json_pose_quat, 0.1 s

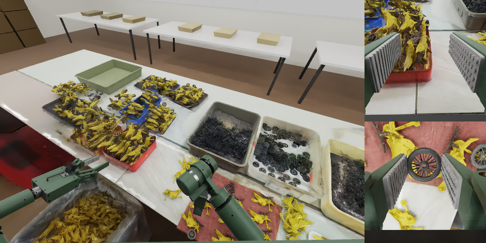R 371 -87 81, 0 0 -100, -94 34 0, 37. L 500 335 249, 78 -47 -41, -52 -85 0, 51. Base. Camera 112 1 834, 74 -2 -67, -1 -100 1
{"right": {"position": [0.371, -0.087, 0.081], "rotation": [0.002, 0.576, -0.818, -0.001], "gripper": 0.037}, "left": {"position": [0.500, 0.335, 0.249], "rotation": [0.146, 0.808, -0.228, 0.523], "gripper": 0.051}, "base": [0.000, 0.000, 0.000]}

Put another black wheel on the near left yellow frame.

{"right": {"position": [0.360, -0.038, 0.074], "rotation": [0.002, 0.584, -0.812, -0.004], "gripper": 0.033}, "left": {"gripper": 0.053}}
